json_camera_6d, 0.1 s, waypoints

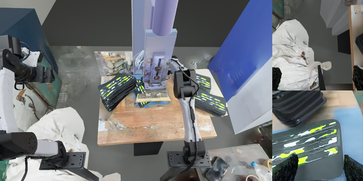R 49 -58 1060, -85 40 35, -8 -74 66, 62. L -409 -51 706, -1 13 99, 100 -3 2, 94. Camera 853, 0 -57 -82
{"right": {"position": [0.049, -0.058, 1.060], "rotation": [-0.524, -0.535, -0.663, -0.079, -0.744, 0.663], "gripper": 0.062}, "left": {"position": [-0.409, -0.051, 0.706], "rotation": [-0.036, -0.991, 0.132, 0.999, -0.034, 0.017], "gripper": 0.094}}

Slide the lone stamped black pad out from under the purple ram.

{"right": {"position": [0.062, -0.053, 1.047], "rotation": [-0.546, -0.522, -0.655, -0.102, -0.735, 0.670], "gripper": 0.061}, "left": {"position": [-0.409, -0.051, 0.706], "rotation": [-0.036, -0.991, 0.132, 0.999, -0.034, 0.017], "gripper": 0.094}}
